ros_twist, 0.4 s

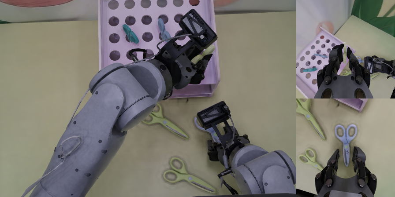R 354 -128 16, 44 21 -87, 43 -90 0, 42. L 499 -69 221, 53 -65 -54, -78 -63 0, 8. Camera 186 46 1037, 26 0 -97, 0 -100 0

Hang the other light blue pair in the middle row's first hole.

right_twist: {linear: {x: -0.002, y: -0.001, z: -0.002}, angular: {x: -0.01, y: 0.00, z: -0.01}}
right_gripper: {position: 0.000}
left_twist: {linear: {x: 0.002, y: -0.003, z: -0.015}, angular: {x: 0.02, y: 0.02, z: 0.00}}
left_gripper: {position: 0.000}
